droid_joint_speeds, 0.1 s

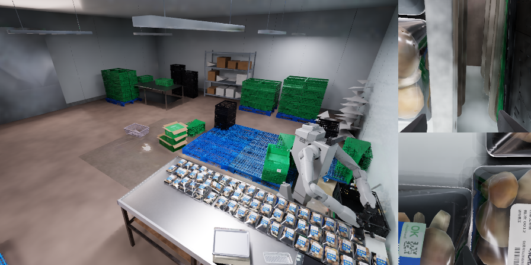R joints -66 -45 94 74 -82 -41 -2, 701 -237 74, 33 22 -92, 49 -87 -3, 0. L joints 57 16 -78 -68 -29 -10 78, 614 -49 82, -4 -5 -100, -50 87 -2, 53. Torso joints -221. Base. Camera 959 -2043 1727, -79 42 -45, 47 88 0

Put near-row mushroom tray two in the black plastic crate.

[0.01, 0.03, 0.00, -0.09, 0.04, 0.06, 0.04, 1.00, -0.01, -0.05, -0.01, 0.07, -0.02, -0.03, -0.06, 0.40, 0.000, 0.000, 0.000, 0.00]
